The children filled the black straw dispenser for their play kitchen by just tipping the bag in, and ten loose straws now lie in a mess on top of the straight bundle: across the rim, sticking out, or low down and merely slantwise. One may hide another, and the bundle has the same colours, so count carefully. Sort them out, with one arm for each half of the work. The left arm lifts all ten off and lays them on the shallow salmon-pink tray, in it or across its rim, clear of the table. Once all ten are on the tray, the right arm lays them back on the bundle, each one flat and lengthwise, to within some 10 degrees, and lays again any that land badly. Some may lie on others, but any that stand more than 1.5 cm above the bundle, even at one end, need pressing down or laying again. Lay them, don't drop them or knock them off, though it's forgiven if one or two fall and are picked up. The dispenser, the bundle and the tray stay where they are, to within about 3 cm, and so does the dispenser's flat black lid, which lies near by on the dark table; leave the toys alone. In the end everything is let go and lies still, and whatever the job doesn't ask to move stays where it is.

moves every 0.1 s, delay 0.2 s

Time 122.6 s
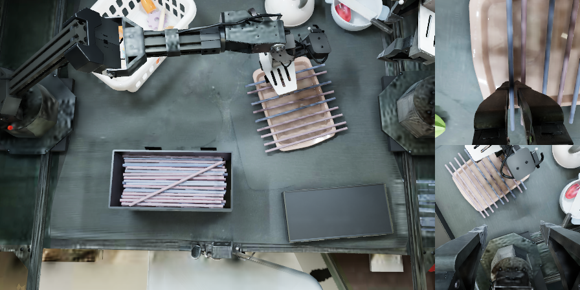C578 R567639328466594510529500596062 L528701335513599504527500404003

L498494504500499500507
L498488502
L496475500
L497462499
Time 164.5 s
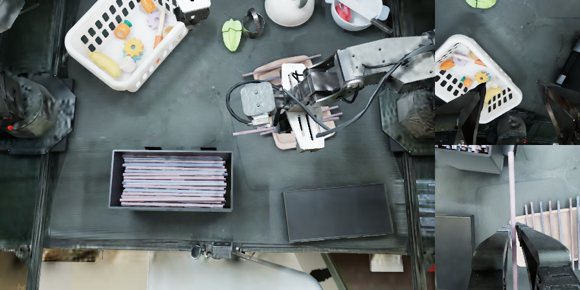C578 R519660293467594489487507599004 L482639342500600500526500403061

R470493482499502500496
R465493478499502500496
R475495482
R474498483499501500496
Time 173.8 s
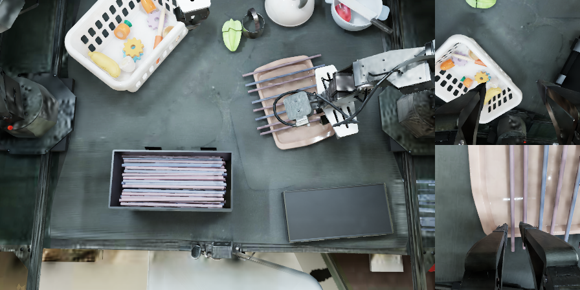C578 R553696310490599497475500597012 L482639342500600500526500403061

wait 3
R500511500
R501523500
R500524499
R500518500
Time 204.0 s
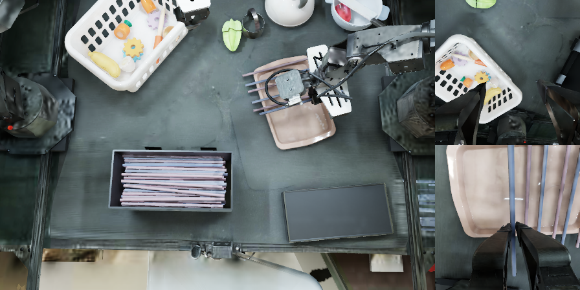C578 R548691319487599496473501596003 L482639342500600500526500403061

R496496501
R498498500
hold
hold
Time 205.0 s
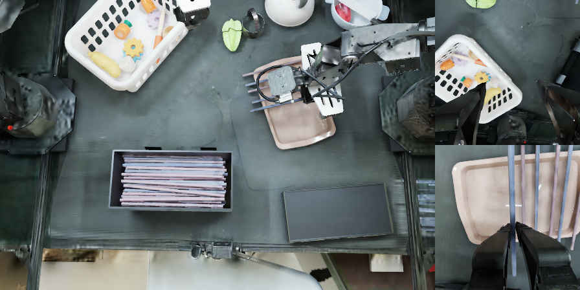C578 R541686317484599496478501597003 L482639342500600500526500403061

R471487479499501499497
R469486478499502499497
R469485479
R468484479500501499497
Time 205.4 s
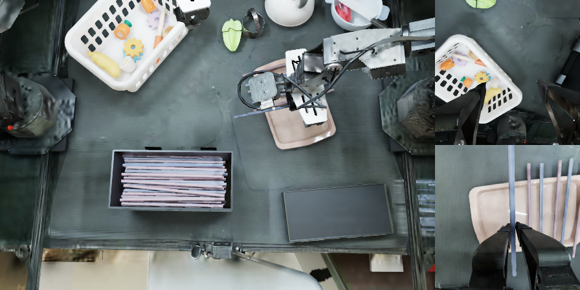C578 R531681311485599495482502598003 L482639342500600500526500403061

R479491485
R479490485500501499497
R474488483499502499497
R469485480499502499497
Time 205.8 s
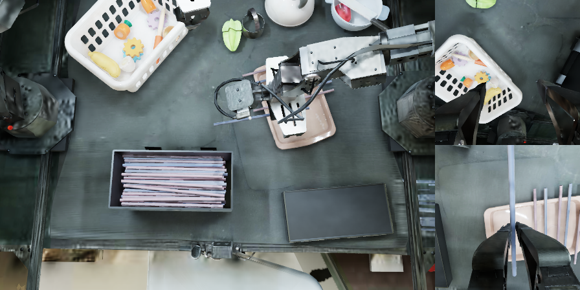C578 R522676306485599496484502599003 L482639342500600500526500403061

R479489485
R479489484
R474486483500501499497
R469484479499502499497
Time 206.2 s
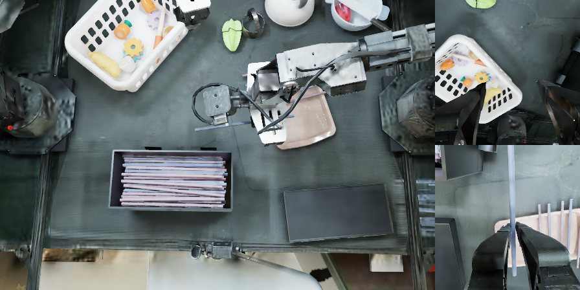C578 R513672300486599495487503599003 L482639342500600500526500403061

R479490485
R478489485500501500497
R474486482499501500497
R469484479499501500497
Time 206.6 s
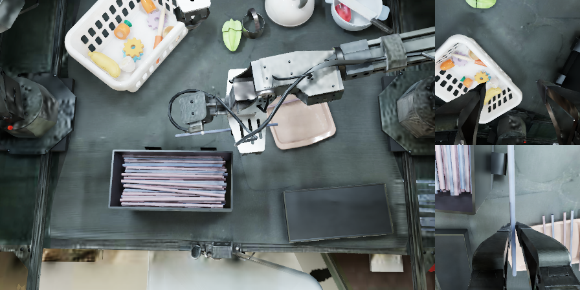C578 R504667296486599495491504599003 L482639342500600500526500403061

R479489483
R478489483500501500497
R473487481499502500497
R468485479499502500497
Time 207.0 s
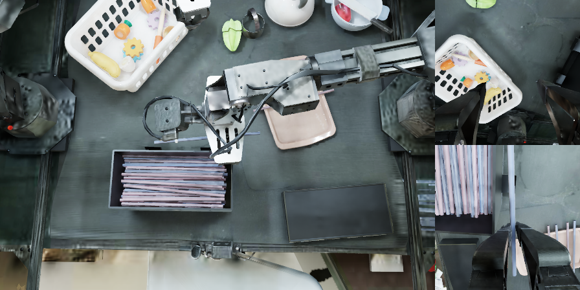C578 R494663290486599495493505600003 L482639342500600500526500403061

R478490483
R478495481499501502497
R474499477498502503497
R471500475498502504497
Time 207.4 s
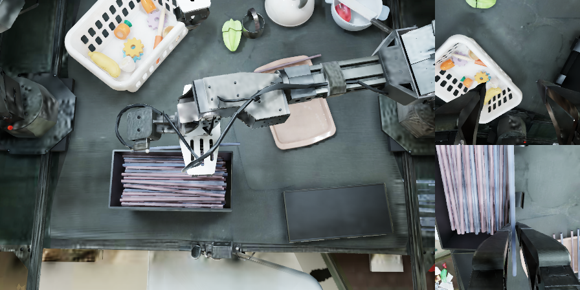C578 R485660285486599494497505600003 L482639342500600500526500403061

R482513478499502501497
R493525480499502499497
R498519488
R503516492500501498497
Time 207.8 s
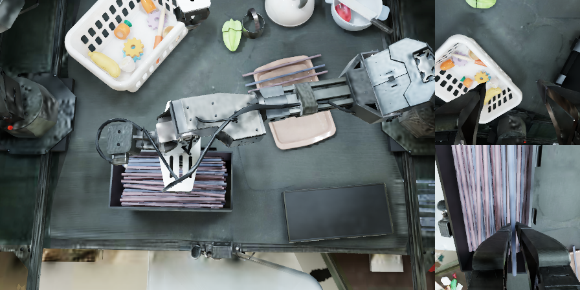C578 R477665278484598493501507600003 L482639342500600500526500403061

R507517495
R506513496
R504504495
R503496496
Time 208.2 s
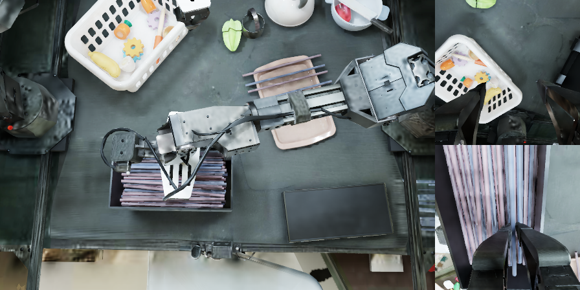C578 R478673277487599494503507600003 L482639342500600500526500403061

R503493496
R503493496500499501514
R503492496500499501509
R504487496500499501506
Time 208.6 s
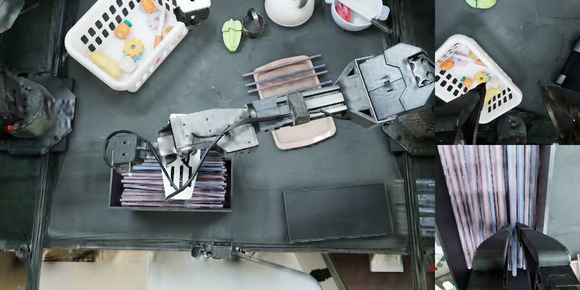C578 R478673277487599494503507600006 L482639342500600500526500403061

R503481500
R504470502
R504459502
R501466502
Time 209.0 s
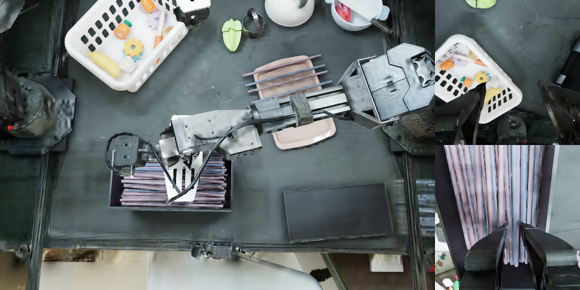C578 R480670276488599494502506600012 L482639342500600500526500403061

R500479501
R499490500
R498492501
R498493500
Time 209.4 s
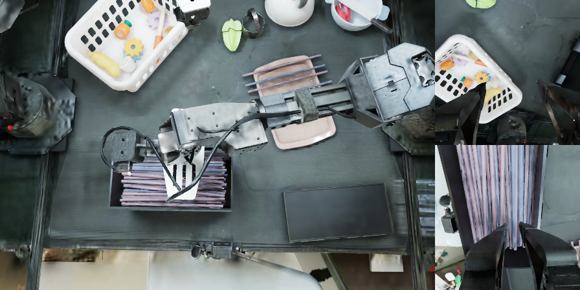C578 R480663276487599494502507600012 L482639342500600500526500403061

R498493501
R499495501
R499495501
R499497501
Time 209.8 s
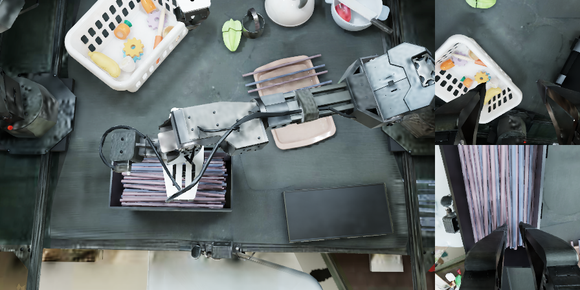C578 R480662276486599494502507600012 L482639342500600500526500403061

hold
hold
hold
hold
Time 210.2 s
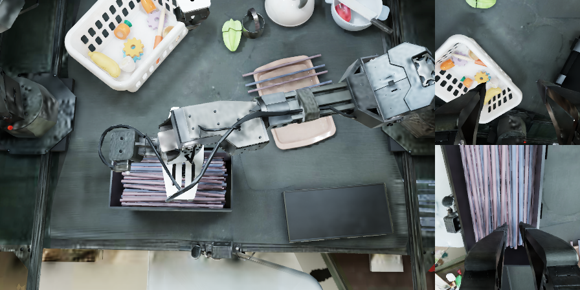C578 R480662276486599493502507600012 L482639342500600500526500403061

R513501509501498499500
R525500517501496500500
R522500517501497500500
R524504521501498500500
R530510523502498498500
R534509526502497499500
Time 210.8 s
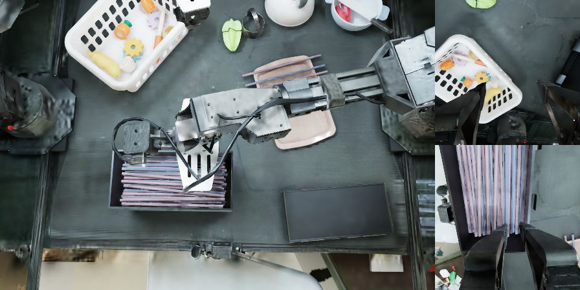C578 R487660281485599493498506600012 L482639342500600500526500403061

R524510520
R524512521
R529516522501498498500
R534517525501497498500
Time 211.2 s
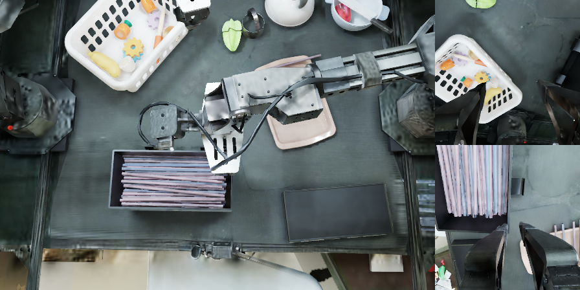C578 R497660288484599494495505600012 L482639342500600500526500403061

R527515521501498498500
R526519519501498497500
R529523520501497497500
R533525523501497498500
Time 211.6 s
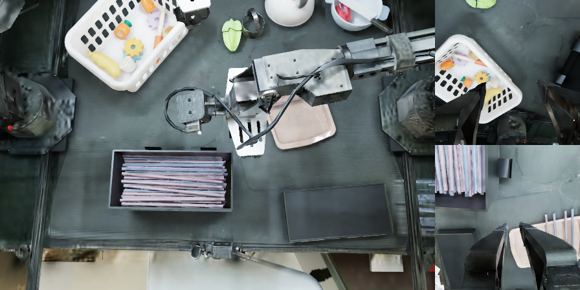C578 R506662295484599495492504600012 L482639342500600500526500403061

R526522519
R525526518501498497500
R528530519501498497500
R531533521501497497500
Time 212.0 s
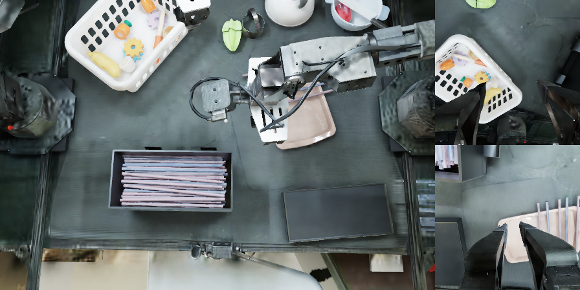C578 R516667301484599495488503599012 L482639342500600500526500403061

R525528517500498497500
R524530516500499497500
R528534517501498496500
R531537519501497496500
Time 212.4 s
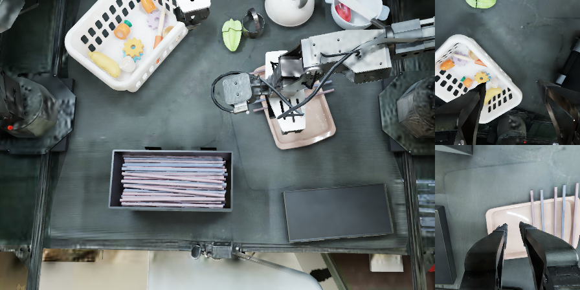C578 R524674308483598495485502599012 L482639342500600500526500403061

R525531515501498496500
R525531516500499497500
R529534517500498497500
R532536520501498496500
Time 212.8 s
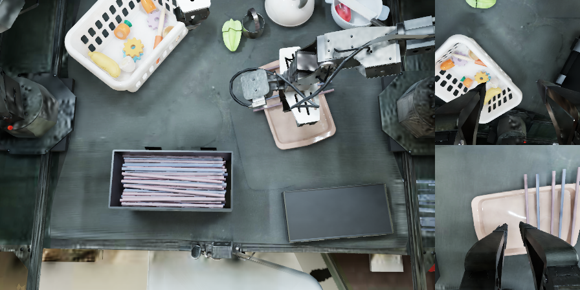C578 R532681313483599496481501598012 L482639342500600500526500403061

R527531515500499496500
R525526513500499496500
R523524511500499496500
R522522510500499496500
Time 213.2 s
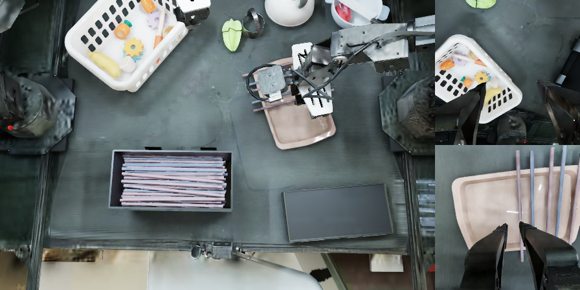C578 R539688319483598497478499598012 L482639342500600500526500403061

R521521509499499496500
R518518507499499496500
R516517506499500495500
R515517504499500495500
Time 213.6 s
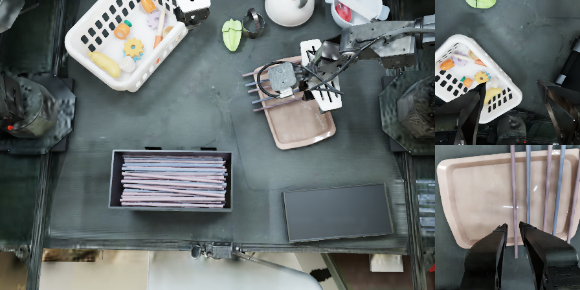C578 R544691323482598497476499597012 L482639342500600500526500403061

R515516503499500495500
R514516503499500496500
R515517503499500496500
R513516503499500496500
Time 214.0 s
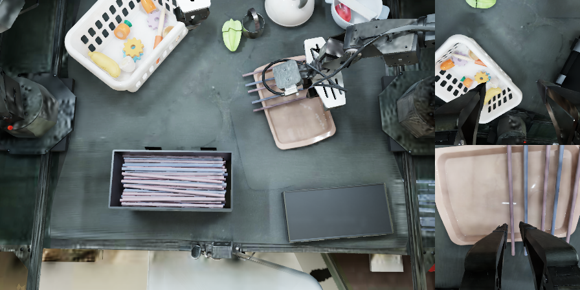C578 R546693324483598497476498597012 L482639342500600500526500403061

R511513501499500495500
R510512500498500495500
R509512499498500495500
R508512499499501495500
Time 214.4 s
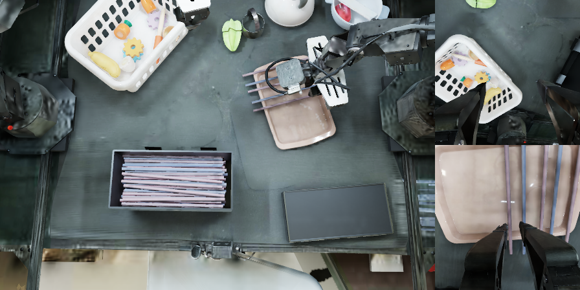C578 R547693325482598497475498597012 L482639342500600500526500403061

R508512499499501495500
R507511499499500496500
R506508499
R503504499
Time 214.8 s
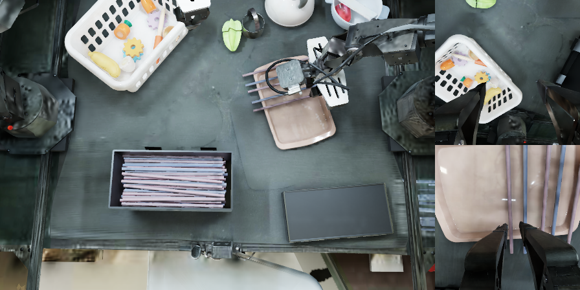C578 R548695325485599497476499597012 L482639342500600500526500403061

R501502500
hold
hold
hold
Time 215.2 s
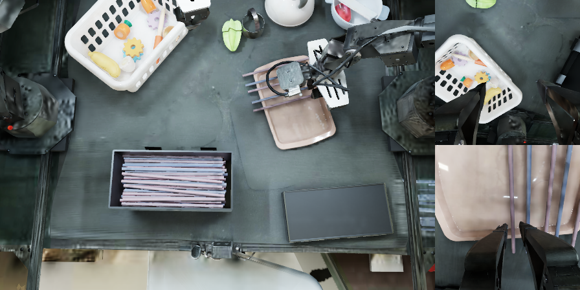C578 R549696325486599496476500597012 L482639342500600500526500403061

hold
R500511501
R501523501
R501524501
R500518500
R501509500
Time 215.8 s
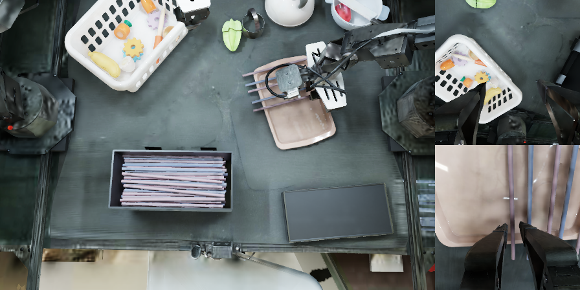C578 R549702325486599497475500597012 L482639342500600500526500403061

R501503499
hold
R501500499
R501499500
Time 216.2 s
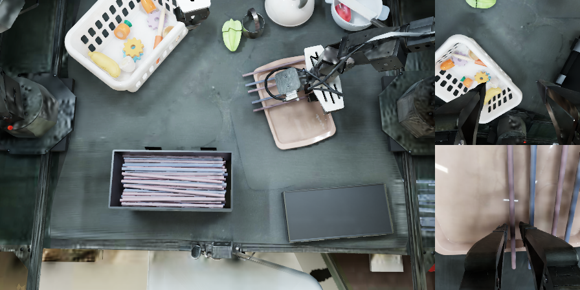C578 R549704325486599496476500597012 L482639342500600500526500403061

hold
R501499499500500500487
R500498500500500500487
R500493500
R500486500
R498465501
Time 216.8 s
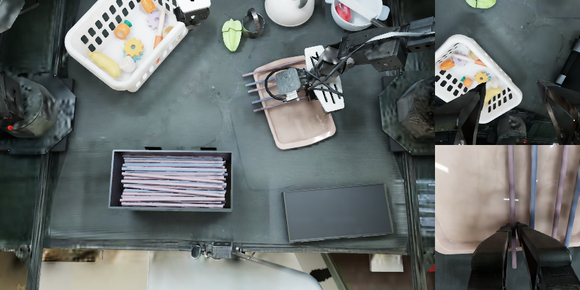C578 R550704325487599496475501597004 L482639342500600500526500403061

R496446501
R495457502
R496478502
R496492502
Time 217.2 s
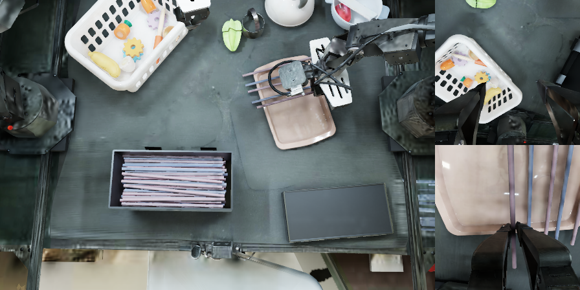C578 R551691325488599496475501597004 L482639342500600500526500403061

R495495502
R494495502
R494495502
R496496501
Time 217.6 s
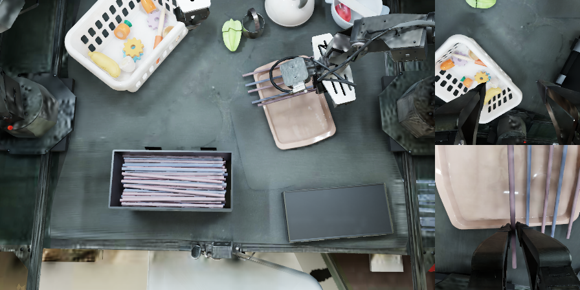C578 R550690325488599496475501597004 L482639342500600500526500403061

R497498501
R498499500
hold
hold
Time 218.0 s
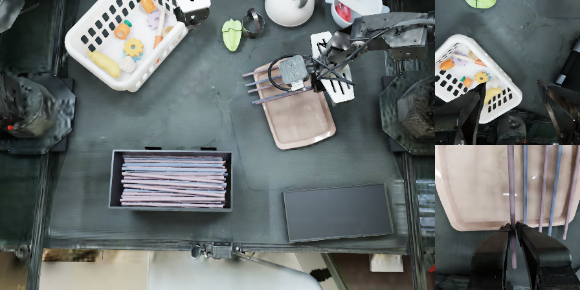C578 R549689325486599496475500597004 L482639342500600500526500403061

hold
R497485498499502500496
R494470496499503500496
R484457488499504500496
R475452480499503500496
R465454470498503500496
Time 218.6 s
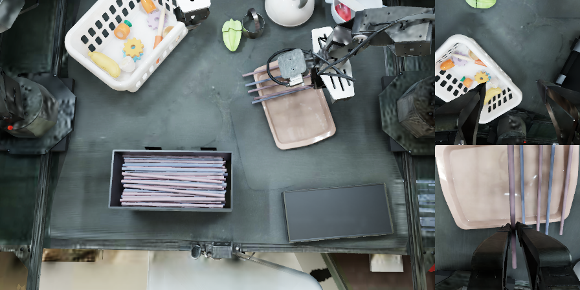C578 R547681325486599496481501598004 L482639342500600500526500403061

R460460466498503500496
R462471468
R467479471500501499496
R469482474500501499496
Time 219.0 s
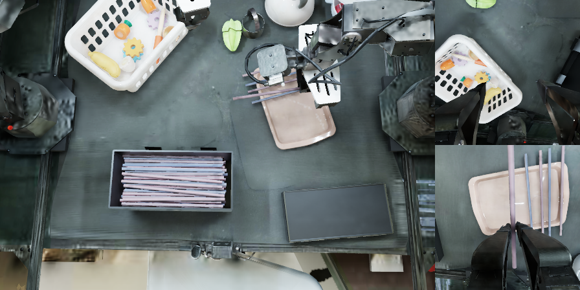C578 R534666314485599495486503599004 L482639342500600500526500403061

R478489482
R478490481499501500496
R474489478
R470489473499502500496
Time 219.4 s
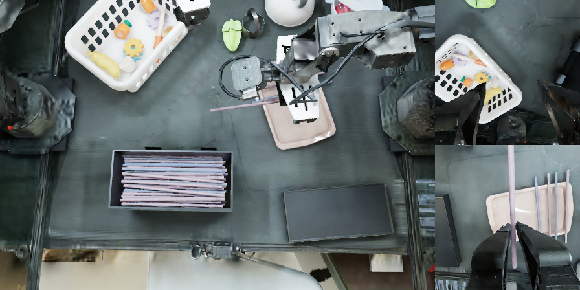C578 R525661308486599495489503599004 L482639342500600500526500403061

R479492479
R478493479500500500496
R474493477500501499496
R469491472499502500496
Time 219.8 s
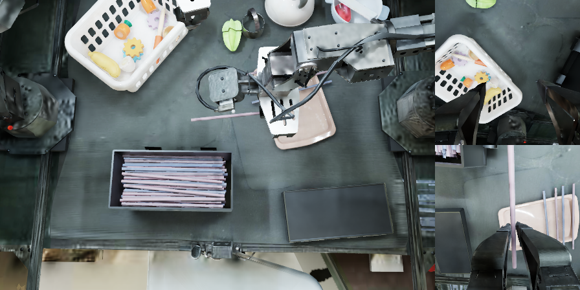C578 R516658301486599495492504600004 L482639342500600500526500403061

R479493479
R479495479
R474495476500501500496
R470495471499502500496
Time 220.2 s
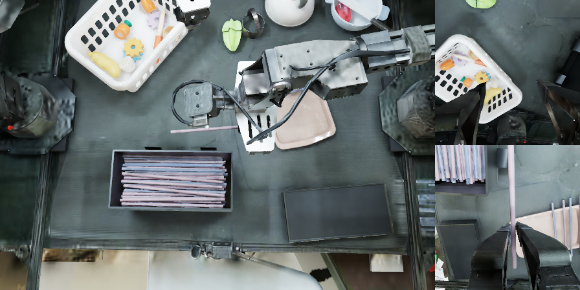C578 R507656293486599495495505600004 L482639342500600500526500403061

R480496477
R479497477500501500496
R475499475500501500496
R471499470499501501496
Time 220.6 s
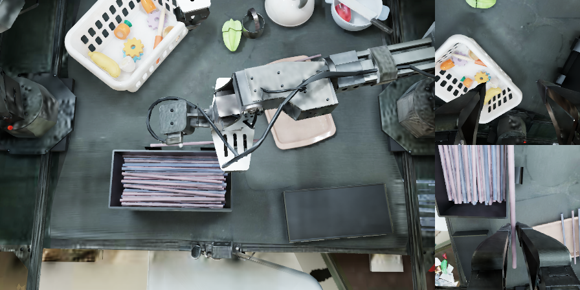C578 R498656286487599494498505600004 L482639342500600500526500403061

R480499476
R482502476499501501496
R479507474
R476509469499501500496
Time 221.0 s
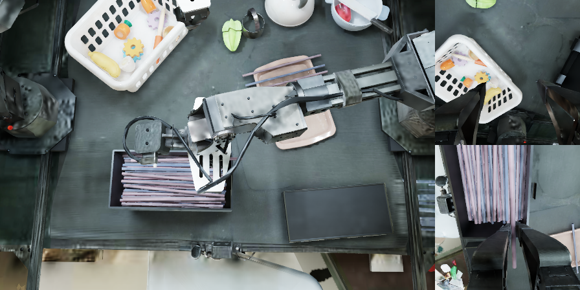C578 R489658278486599494501506600004 L482639342500600500526500403062

R481517470
R487523473
R493515481
R499511488
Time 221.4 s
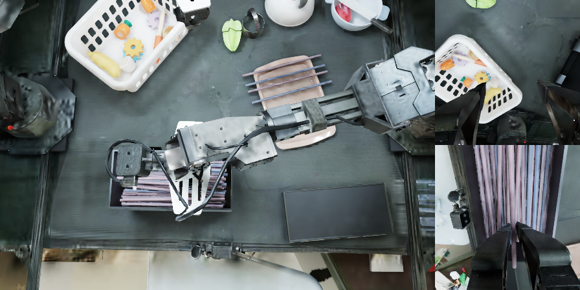C578 R482666269488599494503507600004 L482639342500600500526500403062

R503510491
R504507494
R504496495
R503493497
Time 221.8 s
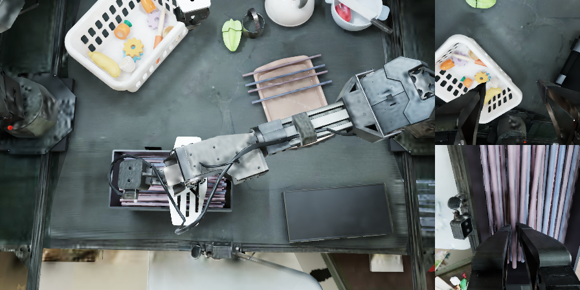C578 R481672266487599493503507600004 L482639342500600500526500403062

R504491497
R504492497500499501514
R504491497500499501508
R504486497500499501505
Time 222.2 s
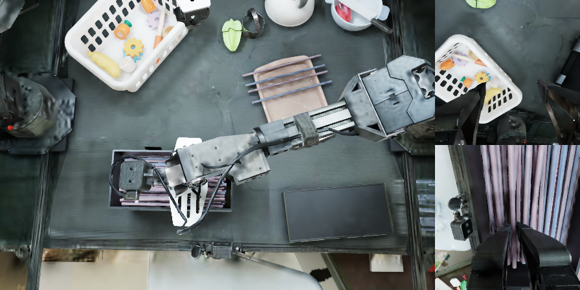C578 R481672266487599494503507600007 L482639342500600500526500403062

R503479498
R503470500
R502461502
R501470502
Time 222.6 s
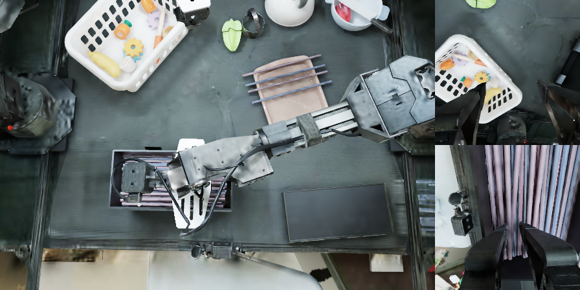C578 R483669266489599494502506600012 L482639342500600500526500403062

R500481501
R499490501
R498491500
R498491500
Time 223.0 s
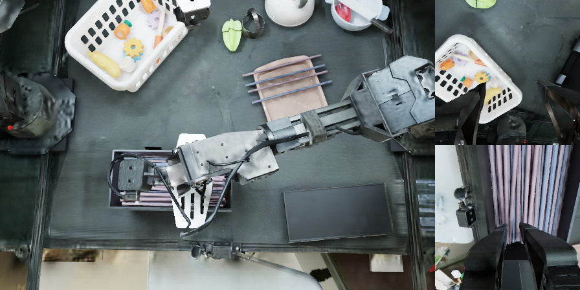C578 R484664266488599494502506600012 L482639342500600500526500403062

R498493500
R499495501
R499495501
R499496501
